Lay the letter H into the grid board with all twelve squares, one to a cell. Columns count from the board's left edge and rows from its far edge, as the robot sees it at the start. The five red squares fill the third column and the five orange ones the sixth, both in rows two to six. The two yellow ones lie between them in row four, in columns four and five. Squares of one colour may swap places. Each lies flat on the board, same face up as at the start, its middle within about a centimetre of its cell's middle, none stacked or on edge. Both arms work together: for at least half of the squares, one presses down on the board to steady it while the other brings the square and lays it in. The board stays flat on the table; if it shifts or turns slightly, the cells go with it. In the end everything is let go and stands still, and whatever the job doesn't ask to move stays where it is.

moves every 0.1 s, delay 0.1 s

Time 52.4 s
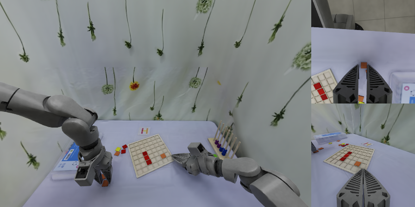C530 R526645348440556557569499573000e595598217 L446644316500600500400500496031e398495287 E500530

R501502500 L499506499e485521490
R501502500 L501504498
R502503499 L500502498
R502503499
R501502500 L499499502
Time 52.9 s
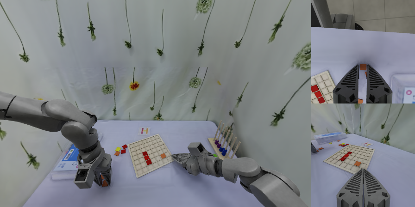C530 R526645348440556557569499573000e595598217 L445646315500600500400500496031e394500285 E500530

R501502500
R502502500
R502503499
R501502499
R501502500
R502502500
R502502500
R501502500
R501502500
R502503499 L499502501500501500500
R502503499 L499503502500502500500
R501502500 L500503500e495510497
R501502500 L501503499e493512495
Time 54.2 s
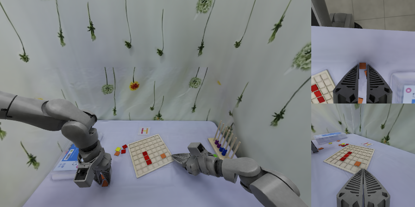C530 R526645348440556557569499573000e595598217 L445646317500600501400500498031e394501285 E500530

R502502500 L501504495
R502503499 L500504495
R501502499 L500502498
R501502500 L500502498
R502502500 L500501498500500500489e497504497
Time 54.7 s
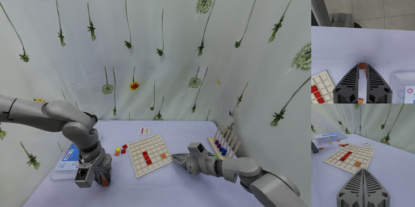C530 R526645348440556557569499573000e595598217 L445647316500600500400500498031e392504284 E500530

R502502500 L500501499500500500489e497504497
R501502500 L501501498500500499495
R501502500 L500501498
R502503499
R502503499
